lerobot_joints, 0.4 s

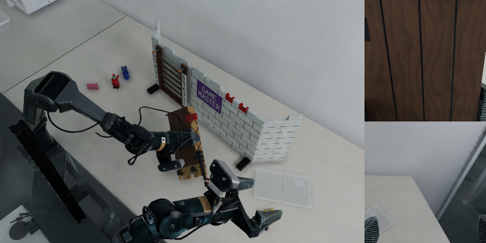R joints -12 36 -35 -35 25 15, 226 -413 334, 86 -45 -25, -35 -87 34, 99. L joints -66 119 -81 61 44 28, 326 -82 104, 73 -12 -67, -45 66 -60, 87. Camera -108 -512 1010, 43 43 -79, 70 -71 -1
{"right_j1.pos": -12.3, "right_j2.pos": 36.1, "right_j3.pos": -35.5, "right_j4.pos": -34.6, "right_j5.pos": 24.9, "right_j6.pos": 14.6, "right_grip.pos": 100, "left_j1.pos": -65.9, "left_j2.pos": 119.5, "left_j3.pos": -80.9, "left_j4.pos": 60.8, "left_j5.pos": 43.7, "left_j6.pos": 27.9, "left_grip.pos": 87}

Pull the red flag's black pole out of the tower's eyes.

{"right_j1.pos": 1.9, "right_j2.pos": 32.6, "right_j3.pos": -40.8, "right_j4.pos": -5.7, "right_j5.pos": 55.7, "right_j6.pos": 1.9, "right_grip.pos": 100, "left_j1.pos": -71.7, "left_j2.pos": 125.2, "left_j3.pos": -90.9, "left_j4.pos": 65.9, "left_j5.pos": 62.8, "left_j6.pos": 35.0, "left_grip.pos": 46}
